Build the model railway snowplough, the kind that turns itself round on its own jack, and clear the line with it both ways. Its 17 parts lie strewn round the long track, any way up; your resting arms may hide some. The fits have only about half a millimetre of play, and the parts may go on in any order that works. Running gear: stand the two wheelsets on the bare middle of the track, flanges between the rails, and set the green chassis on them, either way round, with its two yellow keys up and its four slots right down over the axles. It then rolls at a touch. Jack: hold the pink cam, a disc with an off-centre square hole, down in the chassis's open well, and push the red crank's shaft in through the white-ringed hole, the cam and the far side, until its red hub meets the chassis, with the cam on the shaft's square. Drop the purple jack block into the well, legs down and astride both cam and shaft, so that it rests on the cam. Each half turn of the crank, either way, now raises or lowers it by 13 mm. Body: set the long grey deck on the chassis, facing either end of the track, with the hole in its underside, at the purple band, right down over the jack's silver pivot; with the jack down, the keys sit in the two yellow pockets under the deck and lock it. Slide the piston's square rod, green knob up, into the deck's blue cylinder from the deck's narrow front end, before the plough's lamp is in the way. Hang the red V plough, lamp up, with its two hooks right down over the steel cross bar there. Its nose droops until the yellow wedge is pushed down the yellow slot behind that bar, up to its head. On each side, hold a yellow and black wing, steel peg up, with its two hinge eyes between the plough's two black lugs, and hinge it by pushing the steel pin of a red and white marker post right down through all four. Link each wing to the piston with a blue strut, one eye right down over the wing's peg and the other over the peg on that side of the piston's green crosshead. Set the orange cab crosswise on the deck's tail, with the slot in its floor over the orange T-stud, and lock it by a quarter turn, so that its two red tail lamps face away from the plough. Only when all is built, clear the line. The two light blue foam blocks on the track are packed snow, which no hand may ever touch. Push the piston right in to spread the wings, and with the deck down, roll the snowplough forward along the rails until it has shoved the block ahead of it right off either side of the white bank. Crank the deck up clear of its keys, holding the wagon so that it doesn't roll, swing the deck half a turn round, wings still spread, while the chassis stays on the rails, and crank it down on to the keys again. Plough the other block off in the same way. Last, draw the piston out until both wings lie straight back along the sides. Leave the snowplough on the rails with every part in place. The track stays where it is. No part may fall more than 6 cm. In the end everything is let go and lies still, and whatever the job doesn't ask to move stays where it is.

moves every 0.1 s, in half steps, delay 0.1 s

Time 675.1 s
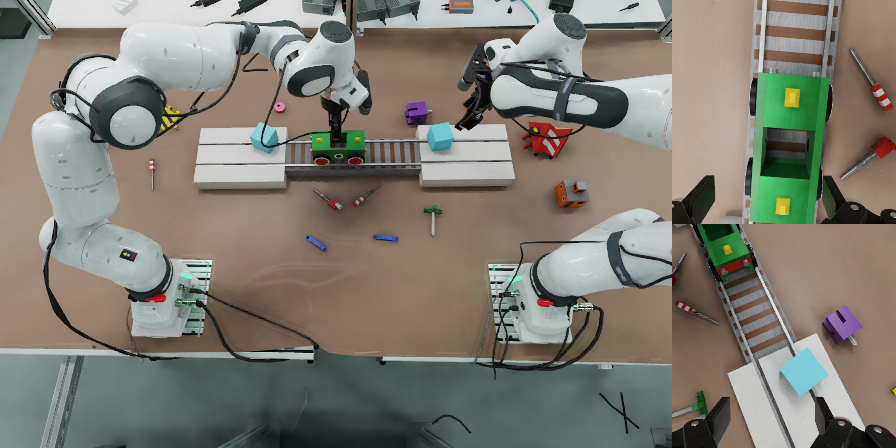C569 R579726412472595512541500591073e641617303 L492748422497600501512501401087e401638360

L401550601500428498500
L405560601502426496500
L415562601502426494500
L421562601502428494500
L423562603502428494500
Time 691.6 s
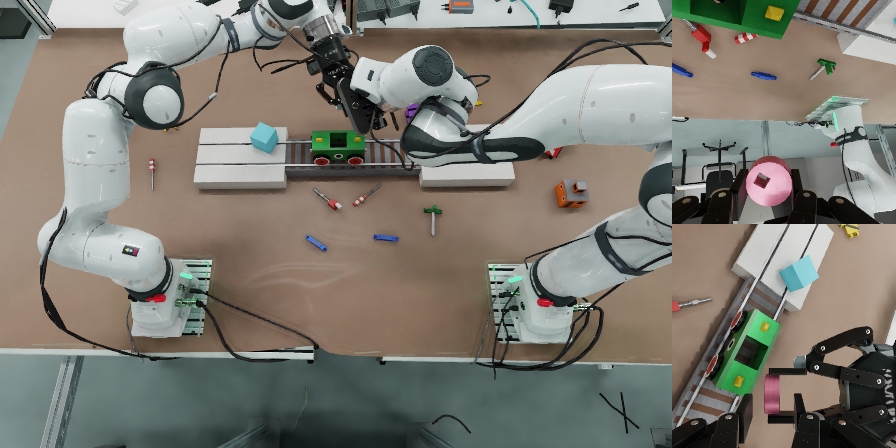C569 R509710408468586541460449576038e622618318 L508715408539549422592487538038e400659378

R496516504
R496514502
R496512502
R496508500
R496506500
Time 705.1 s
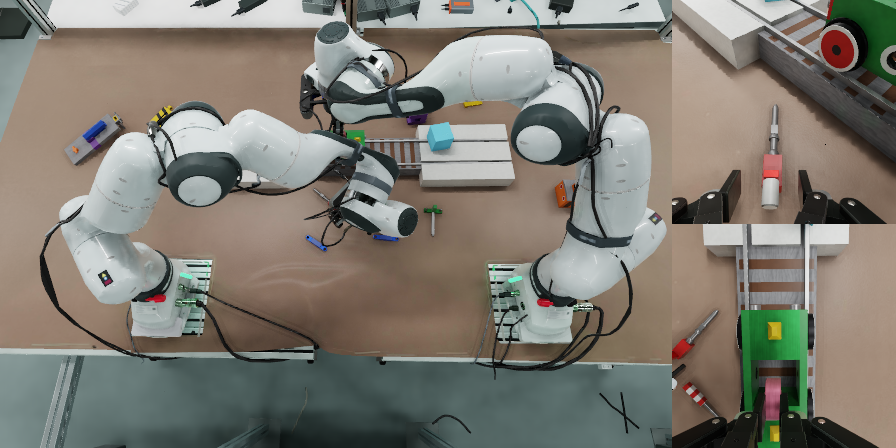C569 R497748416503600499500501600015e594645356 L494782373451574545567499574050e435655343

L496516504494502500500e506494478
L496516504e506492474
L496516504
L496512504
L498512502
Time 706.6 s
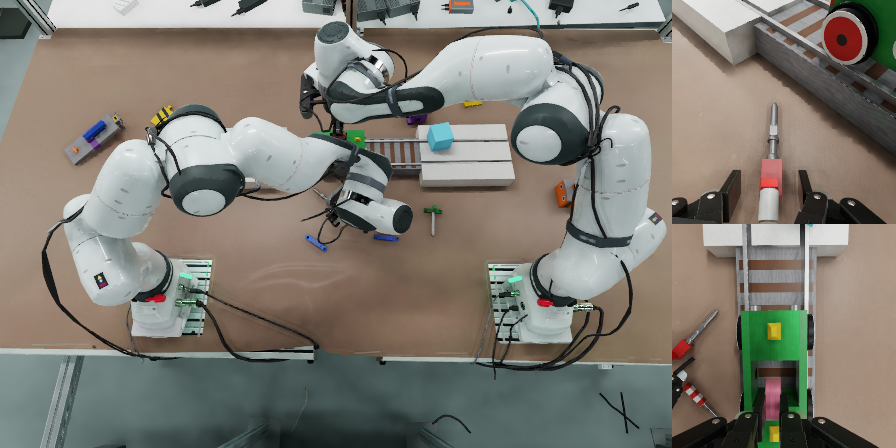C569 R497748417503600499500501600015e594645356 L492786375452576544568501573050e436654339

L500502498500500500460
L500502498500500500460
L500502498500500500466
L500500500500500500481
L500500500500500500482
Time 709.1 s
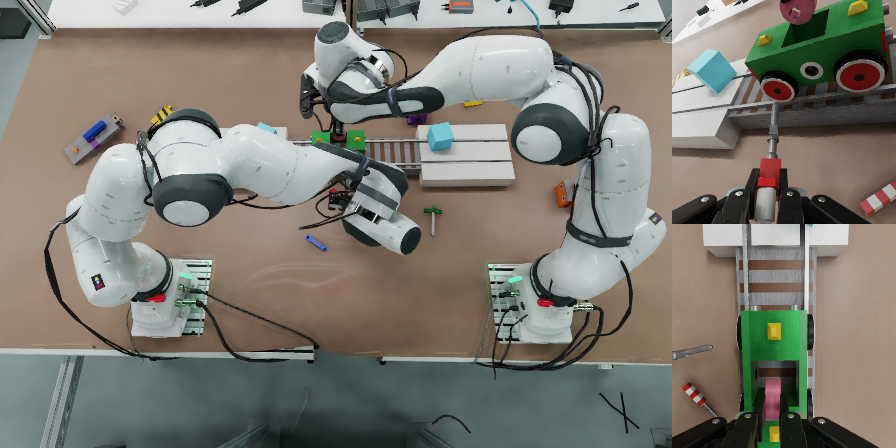C569 R497748417503600499500501600015e594645356 L493766374450560562584550520018e435649333

L526496526494538548490
L524508534498526536490
L522518542500516524490
L520518538502508512490
L518514530504502508490
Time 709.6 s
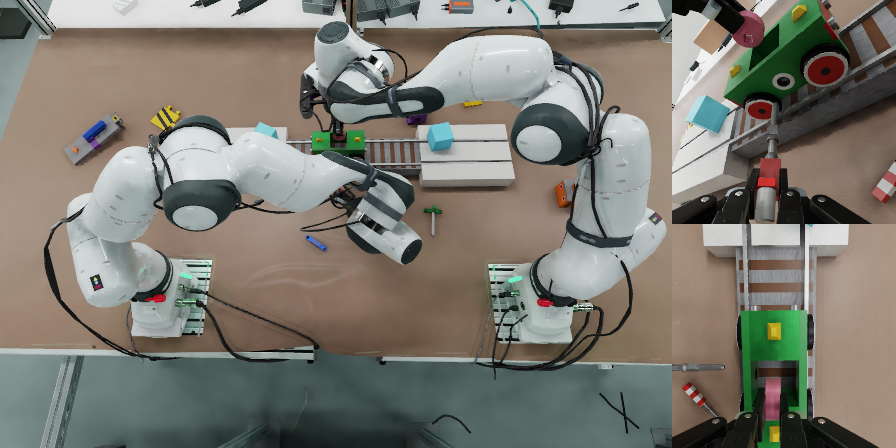C569 R497748417503600499500501600015e594645356 L495766378450552570572569500018e438652332

L516506524
L518502520
L516500518
L516500516
L514502512
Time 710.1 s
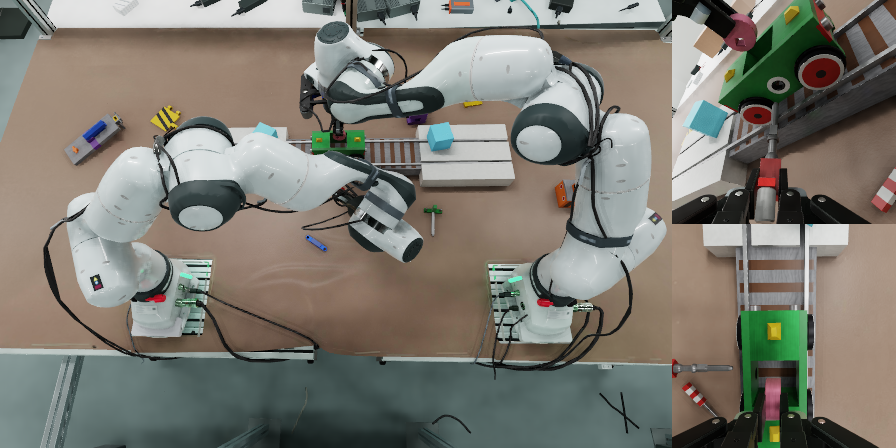C569 R497748417503600499500501600015e594645356 L495767380450551570571571500018e439655333

L510504506
L506504502
hold
L500498496
L498496496
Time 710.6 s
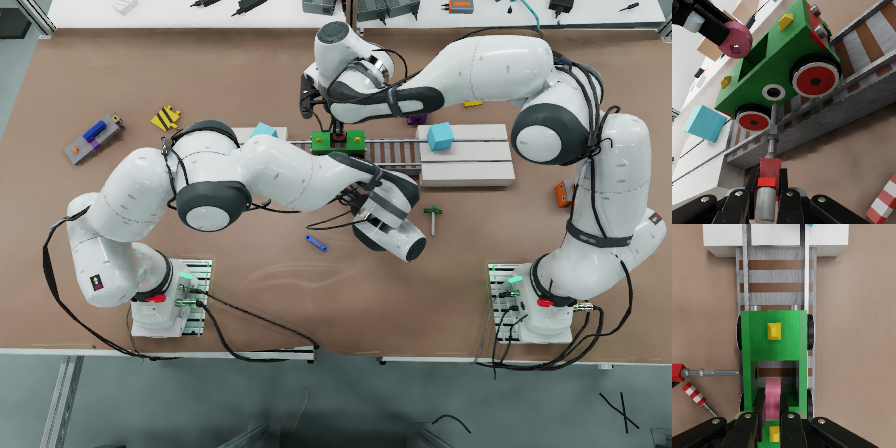C569 R497748417503600499500501600015e594645356 L497768381449549571570571501018e440657333

L498496498
L496496500
L496496502
L496496502
L496496502
L498496500
L498496500
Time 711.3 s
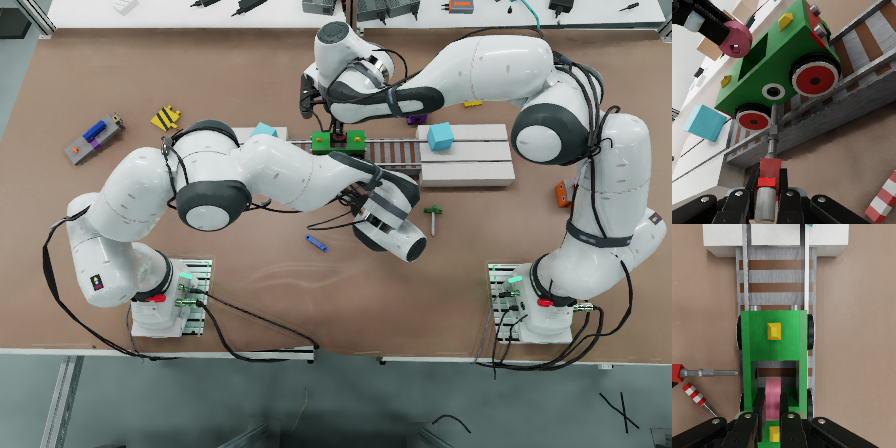C569 R497748417503600499500501600015e594645356 L497767381449549570570571501018e440657334

L498496498
L498496500
hold
hold
hold
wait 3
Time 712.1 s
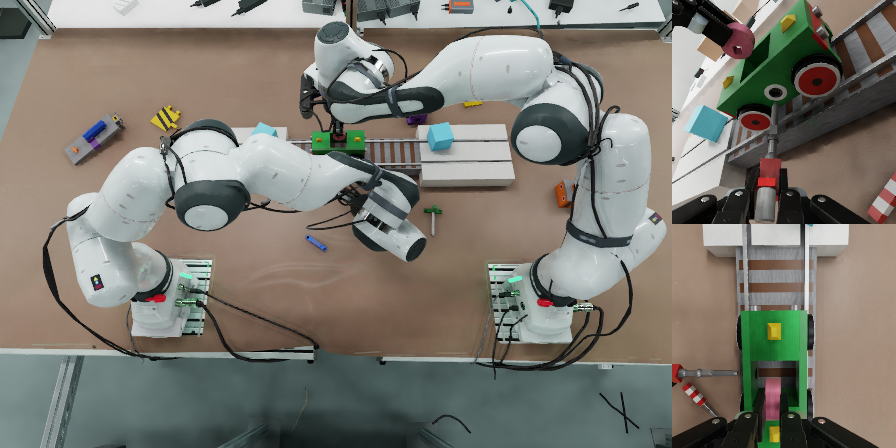C569 R497748417503600499500501600015e594646356 L497767381449549571570571501018e440657334

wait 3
R500510500 L502502512502500498490
R502520498502498500490 L504502524506498498490
R502530498 L504502524
R504536498 L502504518
R506538500 L504506508
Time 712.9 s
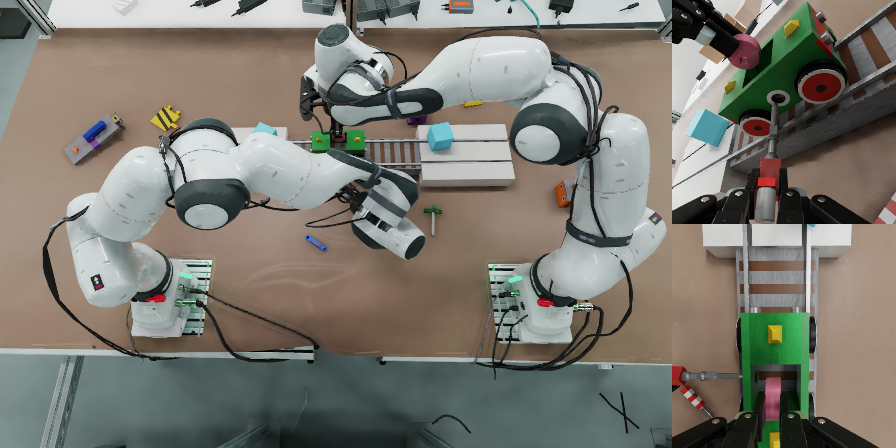C569 R497750416502600499500501600015e593646357 L496766383449548571570572502018e440657334

R508538502 L506506504
R508536504 L508506502
R508534504 L508506502
R506534504 L506506502
R506534502 L506506500
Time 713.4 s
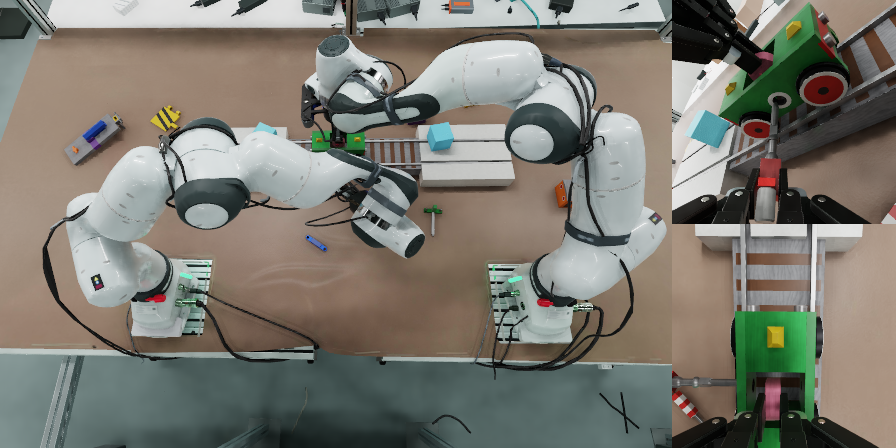C569 R497757416502600499499501600015e592648358 L496766384449548571570571503018e440657334

R506532502 L506506500
R506530502 L506506498
R506518502 L506506498
R506510502 L504506498
R506502502 L502504498
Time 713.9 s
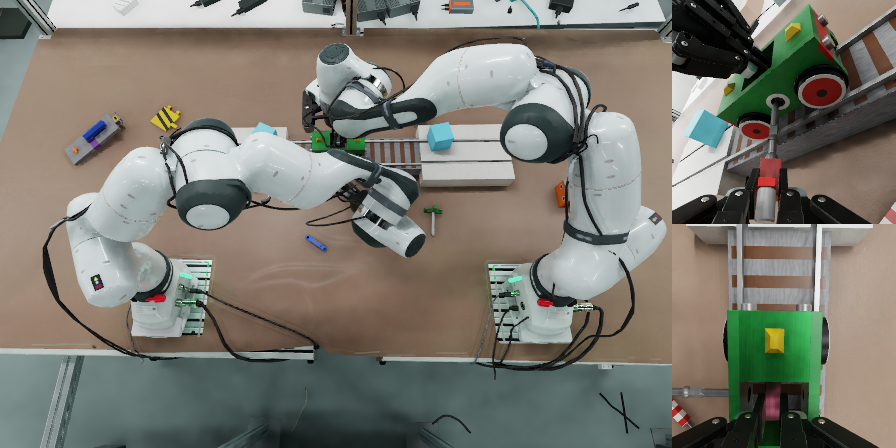C569 R497762416502600499498502600015e592650360 L497767384449548572571571503018e440657334

R506498502
R506498502
R506498502 L498496500
R506498500 L496496500
R504498498 L496496500
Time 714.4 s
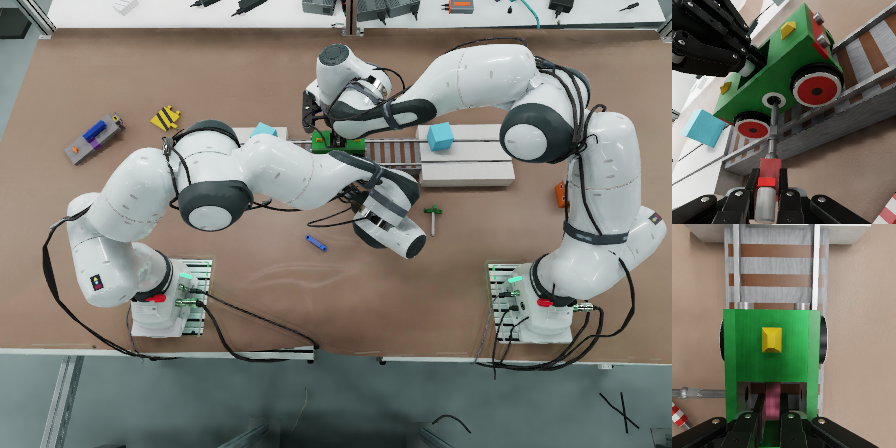C569 R497763417503600499498501600015e592651360 L497768384449548572571571503018e441658334

R504498498 L496496500
R504498498 L496496500
R504496498 L496496500
R502496498 L498496498
R502496498
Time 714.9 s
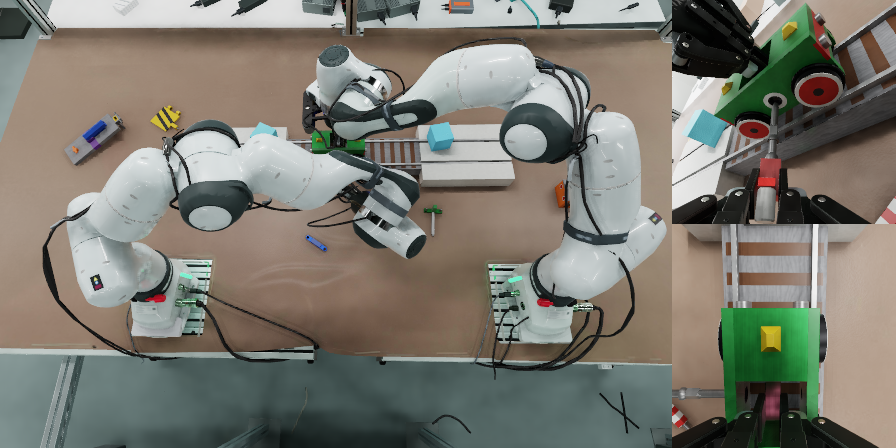C569 R497763416503600500499500600015e592651360 L497767384449547572571571504018e441658334

R502496500
R502496500
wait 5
L500498500
L500498502
L500498508
L500498514
L498498516
L498500520
L498500526
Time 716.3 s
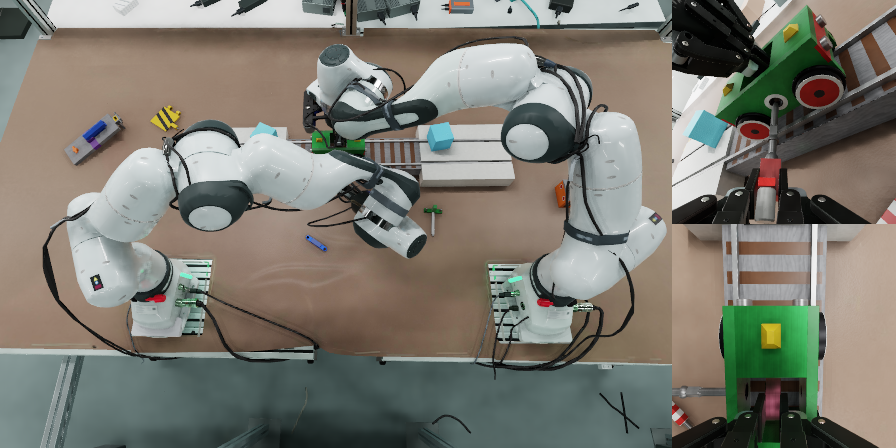C569 R498762416503600500499500600015e592650359 L497767385449547572571571504018e441658334

L498500526
L500502528
L502502530
L502502528
L504502532
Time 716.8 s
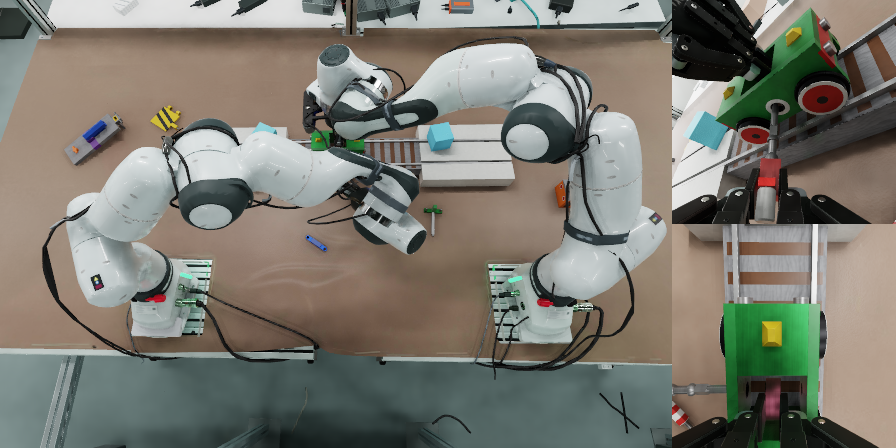C569 R498762416503600500499500600015e592650359 L497767387448547571571571505018e440658335

L504502534
L504504534
L504504536
L502504536
L502504534
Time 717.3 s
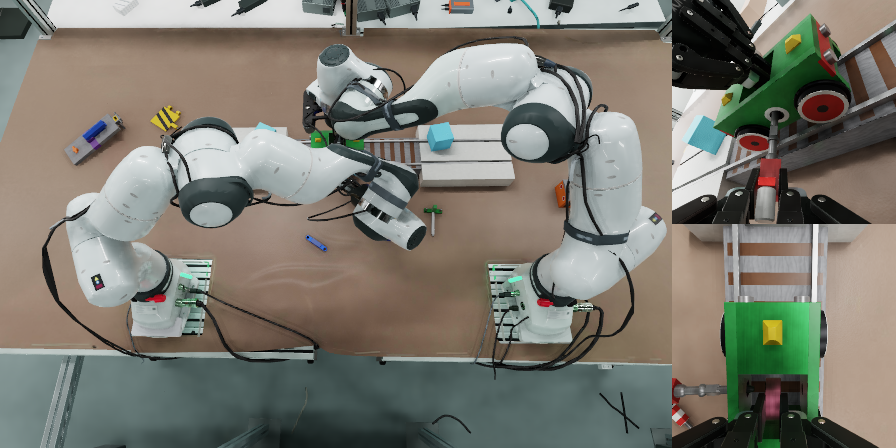C569 R497762416503600500499500600015e592650359 L497766389448547571571571505018e440658336

L502506536
L504506536
L504506534
L504506536
L504506536
